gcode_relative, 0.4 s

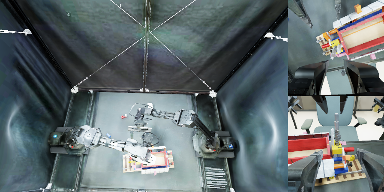R -44 28 181, -99 5 -13, 4 100 3, 61. L -137 21 234, -1 11 -99, -31 -95 -10, 30. Camera -229 15 1235, 45 -1 -89, 2 -100 2

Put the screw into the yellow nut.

T2 G91 G1 X0.3 Y-0.6 Z0.4 A-0.3 B-2.9 C41.5 S30.3
